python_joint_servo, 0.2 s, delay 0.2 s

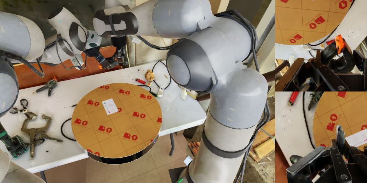R joints 47 10 -24 -103 4 113 -59, 551 -55 294, 0 -1 -100, -99 15 0, 16. L joints -35 1 13 -122 -32 140 66, 556 24 291, 19 -43 -88, 91 41 0, 62. Camera -187 -10 865, 67 -12 -73, -17 -99 0
right.servo_j([0.820, 0.179, -0.413, -1.803, 0.072, 1.967, -1.037])
right.gripper.move(0.016)
left.servo_j([-0.604, 0.011, 0.225, -2.136, -0.551, 2.440, 1.144])
left.gripper.move(0.062)

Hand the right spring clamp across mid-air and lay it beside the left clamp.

right.servo_j([0.821, 0.174, -0.404, -1.803, 0.079, 1.968, -1.035])
right.gripper.move(0.044)
left.servo_j([-0.615, 0.012, 0.229, -2.136, -0.554, 2.446, 1.138])
left.gripper.move(0.022)
